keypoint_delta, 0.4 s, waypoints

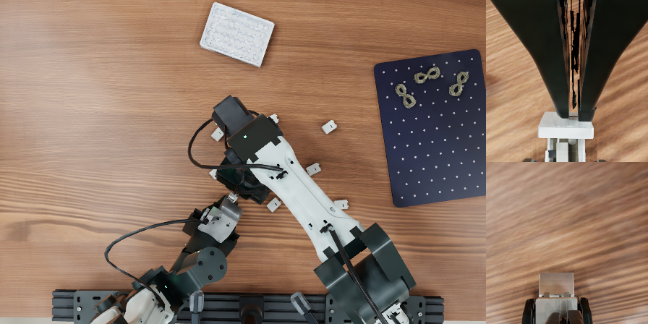R -17 858 -58, -23 87 -43, 85 -4 -52, 4. L -38 879 -87, 42 61 68, 85 -1 -53, 15. Camera 894, -1 100 0, 100 1 0

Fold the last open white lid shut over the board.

R496491489498500500490501505 L500500500492500506509500495
